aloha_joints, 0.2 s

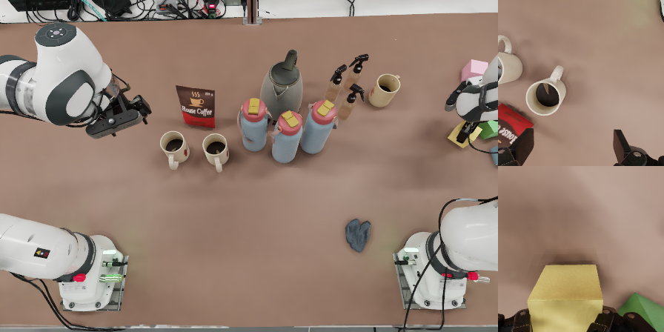R joints -13 14 -11 -141 -21 149 -51, 404 -737 37, -17 -18 -97, 73 -69 0, 54. L joints -15 -31 -13 -150 -7 120 135, 332 358 263, 1 1 -100, -39 92 0, 85. Camera -89 8 1036, 36 2 -93, -1 -100 -2
[-0.262, -0.547, -0.221, -2.625, -0.128, 2.098, 2.348, 0.99, -0.221, 0.250, -0.185, -2.466, -0.366, 2.607, -0.882, 0.63]

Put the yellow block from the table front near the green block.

[-0.262, -0.547, -0.221, -2.625, -0.128, 2.098, 2.348, 1.00, -0.228, 0.285, -0.184, -2.455, -0.375, 2.618, -0.878, 0.16]
